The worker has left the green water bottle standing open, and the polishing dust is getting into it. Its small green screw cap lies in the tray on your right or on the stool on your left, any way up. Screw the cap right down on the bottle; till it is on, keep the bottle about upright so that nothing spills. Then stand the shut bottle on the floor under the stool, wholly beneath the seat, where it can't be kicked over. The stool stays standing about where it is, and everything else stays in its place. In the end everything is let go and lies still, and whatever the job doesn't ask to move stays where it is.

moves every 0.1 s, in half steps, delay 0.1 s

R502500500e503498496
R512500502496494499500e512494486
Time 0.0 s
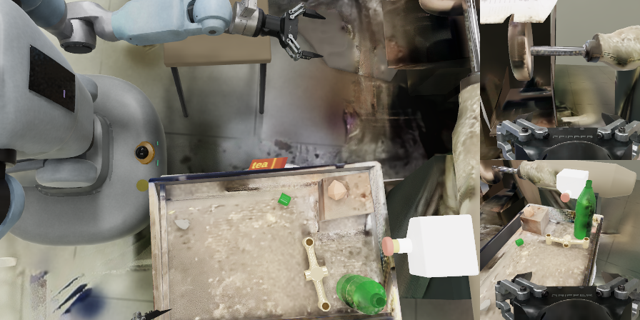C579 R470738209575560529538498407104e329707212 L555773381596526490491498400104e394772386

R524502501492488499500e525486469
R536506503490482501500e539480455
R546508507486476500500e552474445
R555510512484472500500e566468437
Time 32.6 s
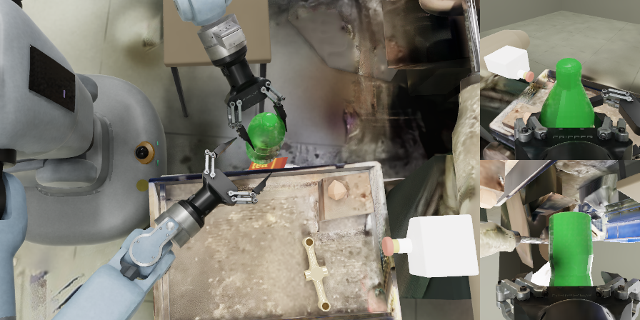C579 R507735300571518569430500572103e407676184 L514722305543554427414500450074e442666439

L473518551
L462528537
L452536536
L453540534
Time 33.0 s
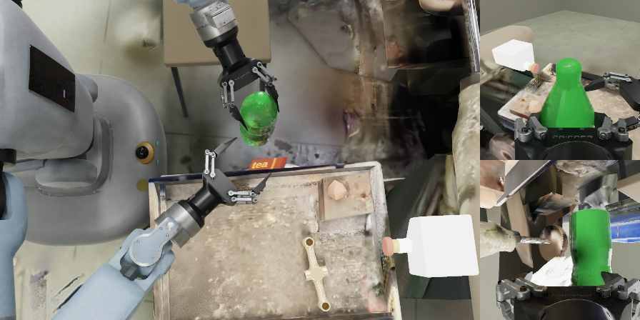C579 R507735300571518569430500572103e407676184 L507726314543554428414501449074e433669447

L452546523
L449552519
L445562520
L460544512
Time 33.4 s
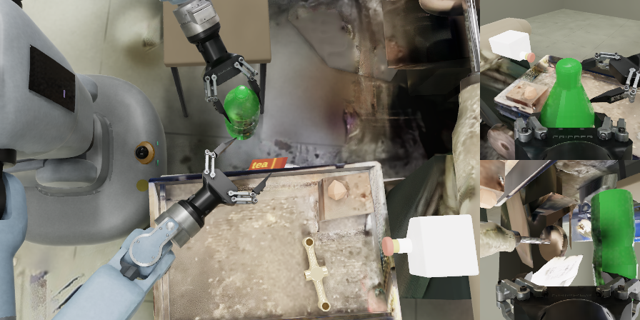C579 R507735300571518569430500572103e407676184 L498735319543554427414501449074e426673452

L462542513
L457548516
L449562521
L447562515
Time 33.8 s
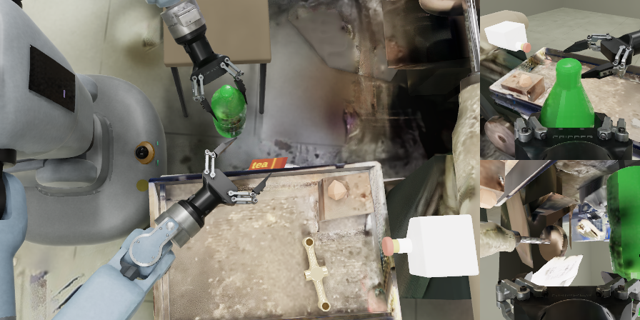C579 R507735300571518569430500572103e407676184 L491744322543554427414501450074e421677454

L450564511
L452562509
L457566502
L464570495
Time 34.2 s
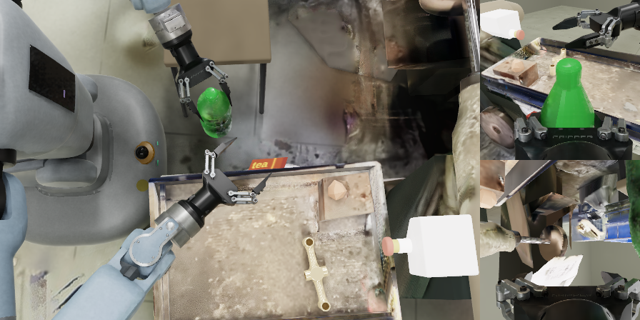C579 R507735300571518569430500572103e407676184 L484755324544553428414501449074e418682456

L461574492e515536496
L467576491e519542493
L472576486
L476568484
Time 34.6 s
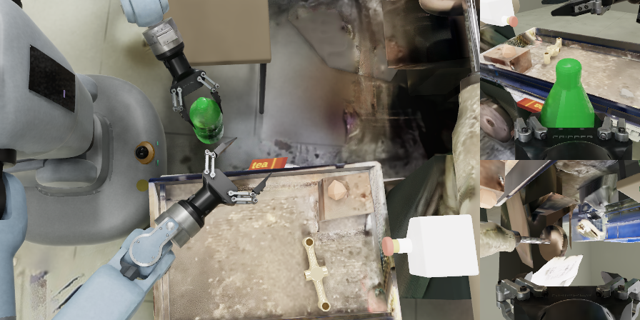C579 R507735300571518569430500572103e407676184 L479768322543553427414501449074e422688454

L472572486
L474574484
L470578484
L479552491e514534488
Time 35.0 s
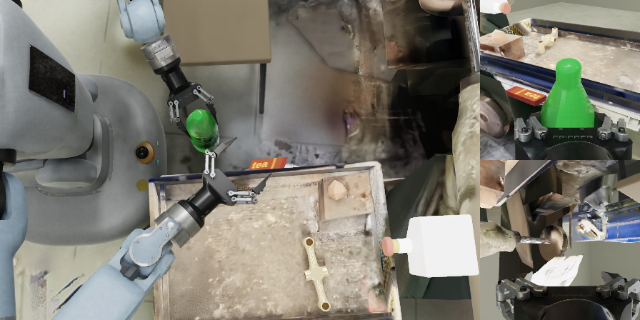C579 R507735300571518569430500572103e407676184 L475781319543553427414501449074e428695451

L479552491e510538489
L482558487
L476566484
L483544493
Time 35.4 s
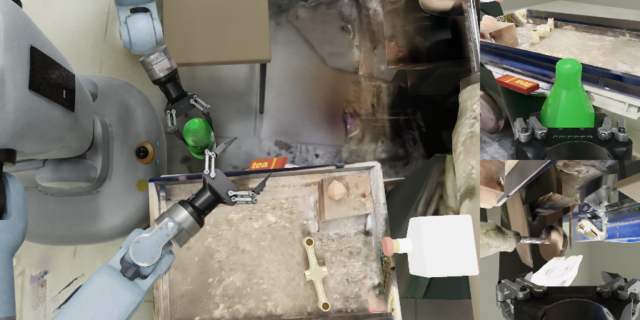C579 R507735300571518569430500572103e407676184 L472792316543554427414500449074e432701447

L485536494
L485534492
L481536491
L485530494
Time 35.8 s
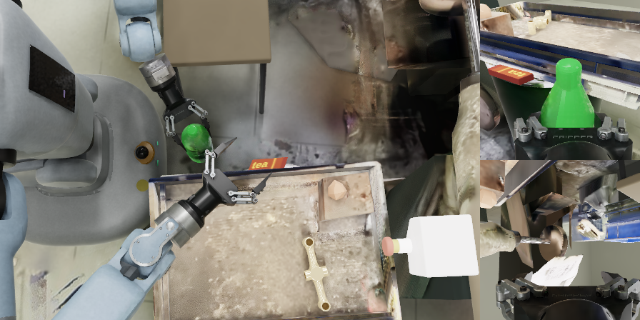C579 R507735300571518569430500572103e407676184 L470798315543554427414500449074e434706445

L488526496
L488522496e497520495
L490516497e494516499
L490514497
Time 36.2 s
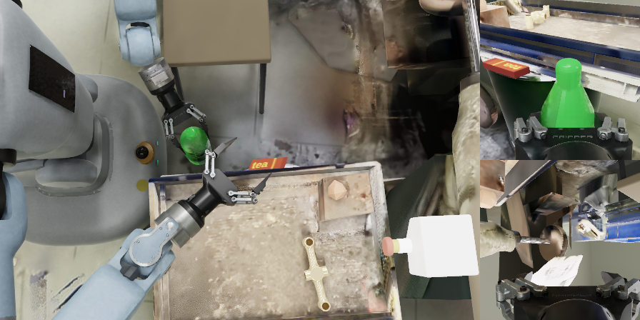C579 R507735300571518569430500572103e407676184 L469801314543554427414500449074e435709444

L492514497
L491516495
L491514495
L492510497
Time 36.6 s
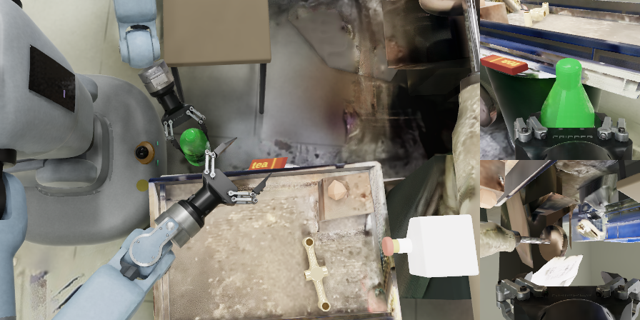C579 R507735300571518569430500572103e407676184 L468804314543554428414500449074e434711443

L492504499
L492502499
L492502499
L492502497
L494500497
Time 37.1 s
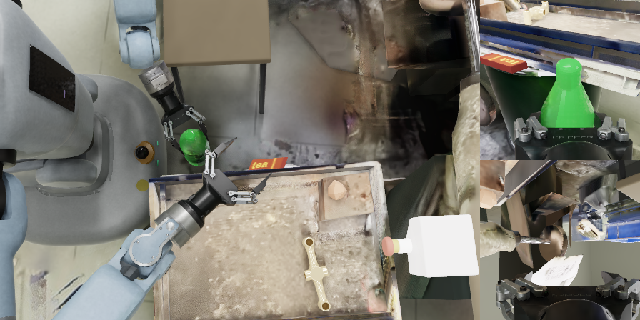C579 R507735300571518569430500572103e407676184 L468804314543554428414500449074e435711443

L496500497
hold
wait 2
R497502510496496499500e504496501
R487506533488484498500e521484507
